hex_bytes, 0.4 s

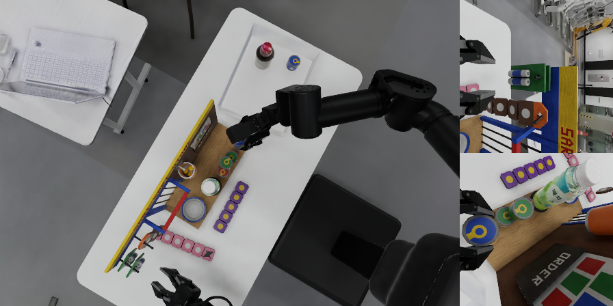R 34 1007 138, -44 87 -23, -47 0 88, 44. L -197 925 -277, -77 45 45, 51 -1 86, 40. Camera 1151, 0 100 9, 100 0 0

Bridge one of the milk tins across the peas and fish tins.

8517598F78157FB7BAC6D8008008008008008009DA
